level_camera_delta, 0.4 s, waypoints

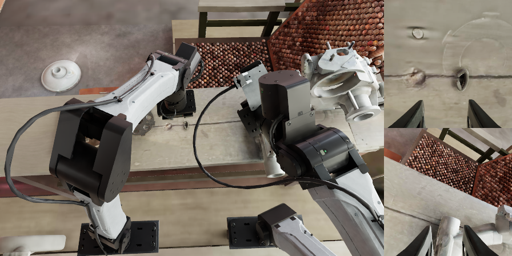R 153 470 287, -2 62 78, 85 -40 34, 28. L -31 646 332, 4 100 7, 99 -4 11, 37. Camera 715, 1 91 41, 100 -2 0

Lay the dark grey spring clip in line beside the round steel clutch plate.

R555475496475525524501 L520503495490496505501
